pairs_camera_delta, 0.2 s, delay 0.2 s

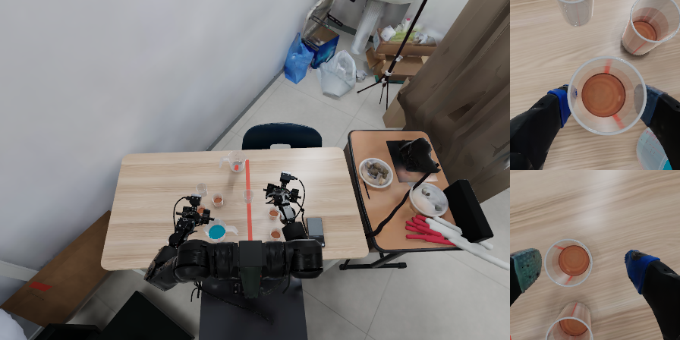R 128 96 1300, 12 -8 99, 97 20 -10, 70. L -244 181 1262, 11 -17 98, 98 15 -9, 49. Camera 1276, 2 -50 -87

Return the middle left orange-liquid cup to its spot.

R: position x=+0 y=+0 z=+0 rotation rx=+0.0 ry=-0.1 rz=+0.0 grip=+1 | L: position x=-57 y=+10 z=+7 rotation rx=-0.2 ry=-2.1 rz=-2.3 grip=-3
